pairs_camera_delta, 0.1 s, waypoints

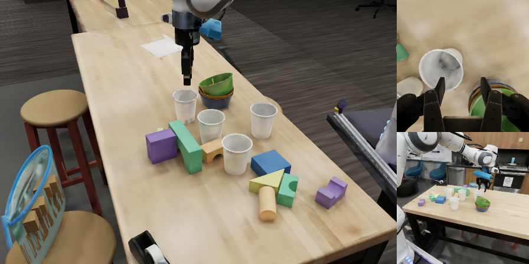R -33 -168 1132, 0 87 50, 5 -50 87, 54. Camera 653, 0 -81 -59

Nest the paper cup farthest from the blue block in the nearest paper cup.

position x=-4 y=-2 z=+0 rotation rx=-0.6 ry=+0.4 rz=+0.4 grip=+1
